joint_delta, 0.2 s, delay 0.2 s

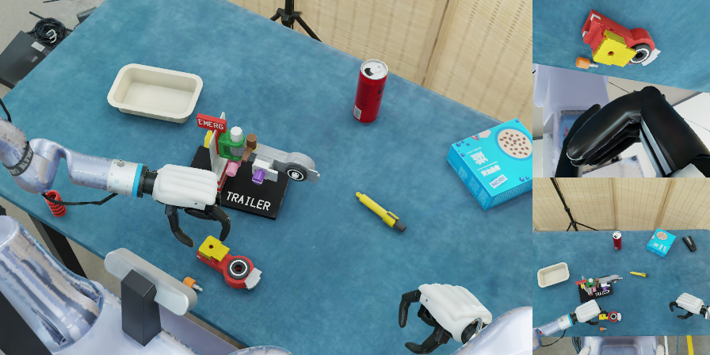R joints 45 -61 -23 -69 -117 70 51, 302 -285 132, -54 54 -65, 74 66 -7, 27, tips -22 94 112, -43 115 138, -31 76 72, -48 78 65, -63 79 55. L joints -31 -82 -13 -85 -48 -50 -206, 269 85 117, -44 -57 -69, 59 -77 26, 48, tips 12 89 122, 31 127 141, 28 79 84, 44 75 72, 59 76 62. Camera -125 -304 1135, 46 31 -83, 55 -83 0

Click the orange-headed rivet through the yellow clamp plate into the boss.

R462467487625479575557508t500500500i500499500 L338492563676652342422499t500500500i500500500l500500500
